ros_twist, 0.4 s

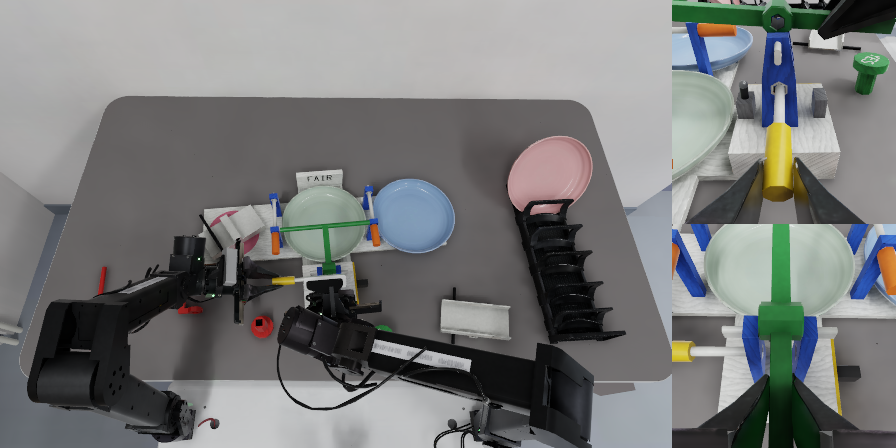R 234 7 131, 71 7 -70, 10 -99 1, 12. L 267 121 82, 9 -95 -31, -100 -10 -1, 15. Camera 16 7 896, 43 -1 -90, 1 -100 1

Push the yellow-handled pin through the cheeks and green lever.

right_twist: {linear: {x: -0.001, y: 0.000, z: -0.088}, angular: {x: 0.00, y: 0.00, z: 0.00}}
right_gripper: {position: 0.000}
left_twist: {linear: {x: 0.000, y: 0.000, z: 0.000}, angular: {x: 0.00, y: 0.00, z: 0.00}}
left_gripper: {position: 0.000}
